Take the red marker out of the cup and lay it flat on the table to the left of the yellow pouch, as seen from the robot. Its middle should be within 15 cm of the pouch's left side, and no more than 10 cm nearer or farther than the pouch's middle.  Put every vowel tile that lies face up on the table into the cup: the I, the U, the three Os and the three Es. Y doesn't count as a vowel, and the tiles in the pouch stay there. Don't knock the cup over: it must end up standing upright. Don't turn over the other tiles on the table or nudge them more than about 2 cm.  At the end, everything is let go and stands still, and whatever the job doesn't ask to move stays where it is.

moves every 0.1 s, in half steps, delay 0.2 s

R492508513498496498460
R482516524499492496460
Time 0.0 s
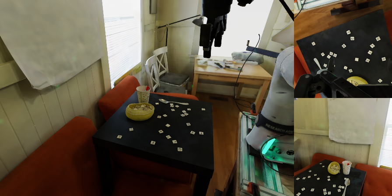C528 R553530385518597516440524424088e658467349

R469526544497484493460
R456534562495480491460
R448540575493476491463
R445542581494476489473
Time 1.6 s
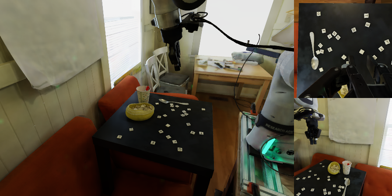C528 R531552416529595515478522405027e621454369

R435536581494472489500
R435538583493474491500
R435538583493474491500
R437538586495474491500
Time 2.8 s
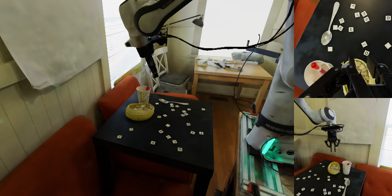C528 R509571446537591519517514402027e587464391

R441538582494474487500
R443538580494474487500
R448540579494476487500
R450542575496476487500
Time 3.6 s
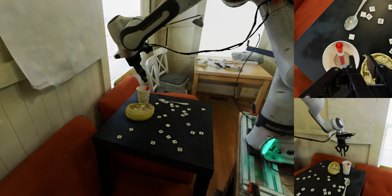C528 R494585465539589523540506409027e570480404

R481518535499488492500
R486516528499490492500
R490512523499490492500
R495510519501490494500
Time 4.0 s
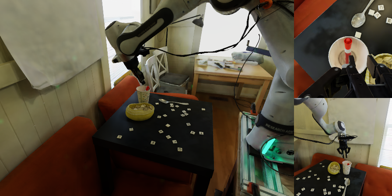C528 R491590469541588524546503411027e566486407

R495508518501492494500
R495506518501492494500
R493506517501492494500
R494506515501492496500
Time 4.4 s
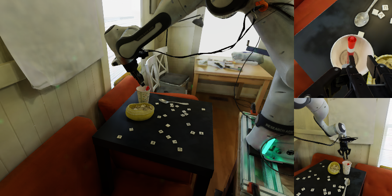C528 R491594470542588524549501413027e564489408

R496500514503494496500
R496496514503496496500
R494492511
R494490511
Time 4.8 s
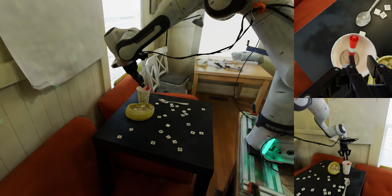C528 R491596471542587524550500414027e563491408

R496490512
R496490512
R499490508
R501492506
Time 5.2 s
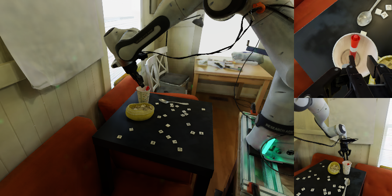C528 R490596471542587525551500414027e563491408

R502496502
hold
hold
hold
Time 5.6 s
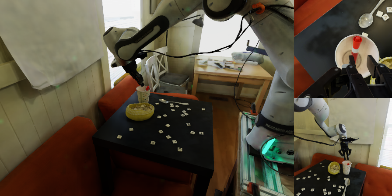C528 R490595472543587526552500414027e563491408

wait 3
R506512503
R513526508500502500500
R519538511500504500500
R520546513500506502500
R519548511
R515546510501504506500
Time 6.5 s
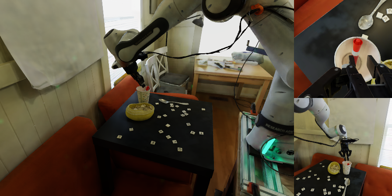C528 R492597473545586525551499414027e562493409

R509536507501502506500
R510532503501502506500
R508528503501502508500
R508526503503502509500
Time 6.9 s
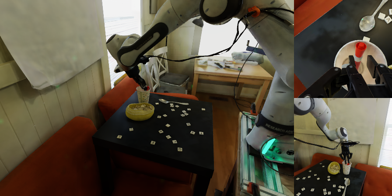C528 R494602475546585525550498414027e561495410

R510524503503502509500
R510524501503502507500
R510524501501504506500
R508524499501504508500
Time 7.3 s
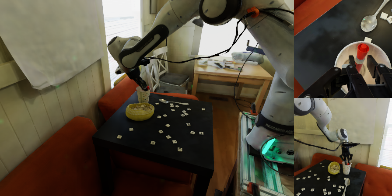C528 R495605476546585525551498414027e561495411

R504520501503504509500
R502516498503504509500
R503512496503502509500
R501510496503502509500
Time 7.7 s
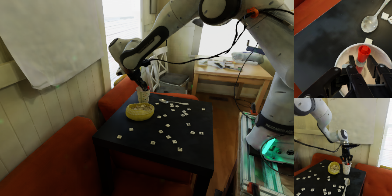C528 R496607476546585524550498414027e561496411

R503510496503502507500
R503508496501504506500
R505504497501502506500
R505500497
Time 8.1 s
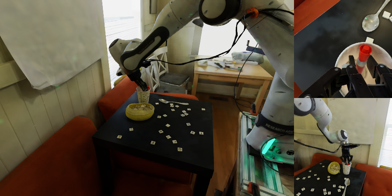C528 R496608476545586525550499414027e562496411

R505496495
R505496493
R501496494
R499496496
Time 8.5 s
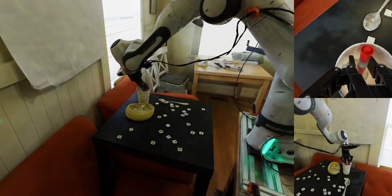C528 R497609477543587525550500413027e562495412

R496496497
hold
hold
hold
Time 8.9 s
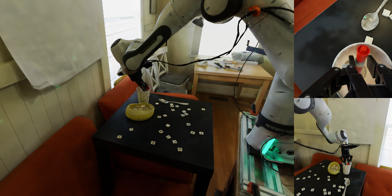C528 R497608476543587525550500413027e563494411

hold
R500502502500502498473
R500502502500500498473
R500502502500500498476
R500502502500500498484
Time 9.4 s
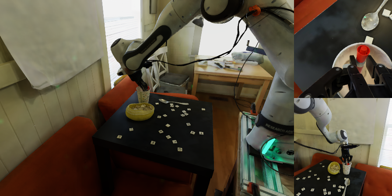C528 R497608476543587525550500413020e563494411

R500502500500500498484
R500502500500502500484
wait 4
R502484502
R506468503
R513444508
R521420511
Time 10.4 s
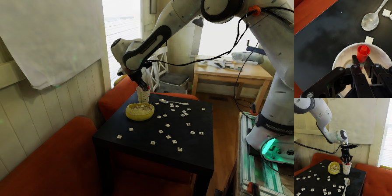C528 R497608476543587525549501413016e563493411

R523400510
R523390506
R519388497495498503490
R514392490493500505490
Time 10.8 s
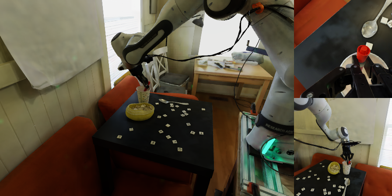C528 R498599479544586526548502412016e565490411

R510402473492506515490
R506410460490512525490
R502434434491516531490
R497456415493518533490
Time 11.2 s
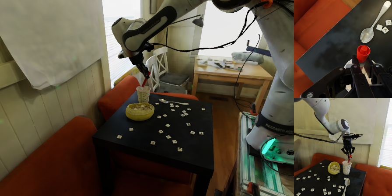C528 R498584479541588525545504411016e570483408

R491480400494520538490
R490494391494520538490
R492502392496522538490
R496502394496522538490
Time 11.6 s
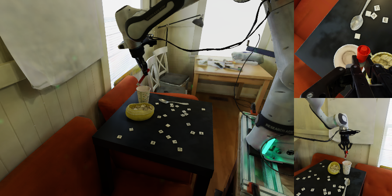C528 R495578469529594518535507407016e577475404

R497506396496524540490
R499508399498524540490
R503514401498524540490
R504518404498524540490
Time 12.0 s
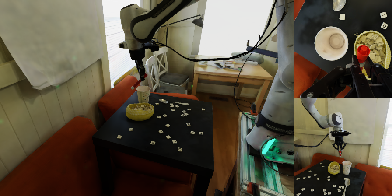C528 R492579456516598514525510404016e582469399

R506522406498524540490
R506526408498524540490
R507528410498526538490
R507530410498526538490
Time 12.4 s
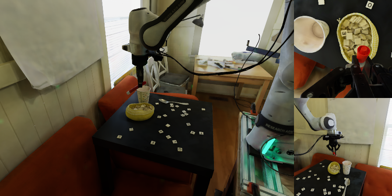C528 R489584441498599512510512401016e588464393

R505530412498526538490
R503530413498524540490
R502528417498524540490
R504528420498524538490
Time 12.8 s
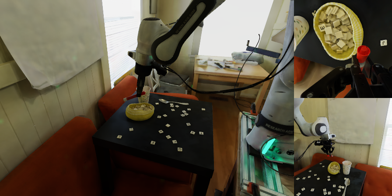C528 R487592427482598512496511401016e590462390

R503528424498524538490
R502526436499522534490
R500520447498518528490
R497522453496516524490
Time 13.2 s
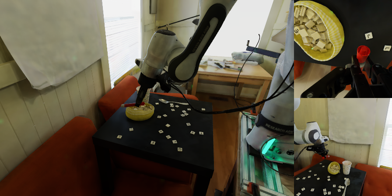C528 R487598415466593514482509402016e588462386

R492516462497512522490
R487524452498514528490
R486538447498514526490
R486552445500514526490
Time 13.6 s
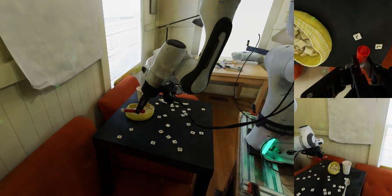C528 R487602407458589516473504404016e582465377

R486568457501510518490
R487574478504506513490
R488552502505504509490
R484544514505502509490
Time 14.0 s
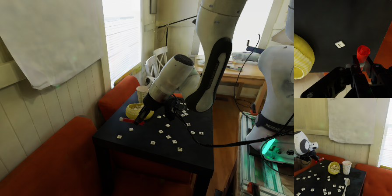C528 R487611396451586516468499405016e573471363

R478534515503500509490
R478532511503500509490e460542496
R478526511503500507490
R478520511503498507490
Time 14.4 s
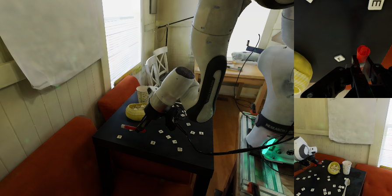C528 R488619395451585518466500406016e565479358

R480514513503496507490
R480510513503496507490
R482504515503498507490
R482502513505498507490
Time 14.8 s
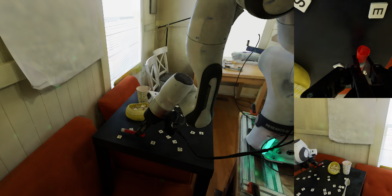C528 R487625395451585518466500406016e561483358

R482504511505498509490
R482506509503496509490
R482504509503496507490e487516508
R482498511503498507490
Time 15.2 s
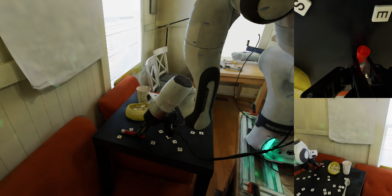C528 R487627395451585518465500406016e559485357

R484496512503498505490
R486494512505496505490
R488494510505496505490
R488494510505496505490
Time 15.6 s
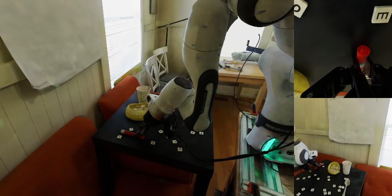C528 R486628395450585518465499406016e558487358

R488494510503496505490
R491496507
R495496505
R498496502
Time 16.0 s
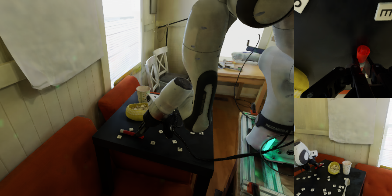C528 R485627396449584518466500406016e558487358

R498496498
R499496496
R498496498
hold
